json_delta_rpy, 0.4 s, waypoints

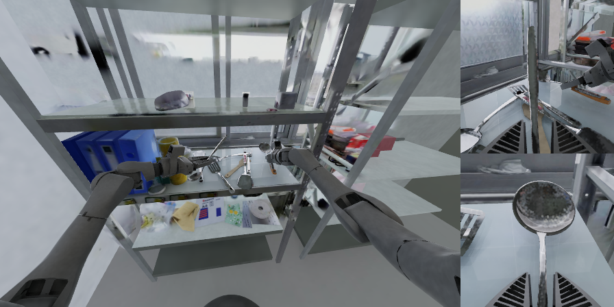R 852 -269 43, 83 -3 -55, 0 -100 4, 24. L 630 131 167, 66 -71 -24, -73 -68 1, 27. Base. Camera 51 22 541, 87 -1 -50, 0 -100 1

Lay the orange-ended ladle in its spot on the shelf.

{"right": {"position": {"x": 8.0, "y": -18.9, "z": -3.2}, "rotation": {"roll": -0.3, "pitch": 0.1, "yaw": 0.7}, "grip": 0.00}, "left": {"rotation": {"roll": 0.0, "pitch": -0.1, "yaw": 0.0}, "grip": 0.00}}
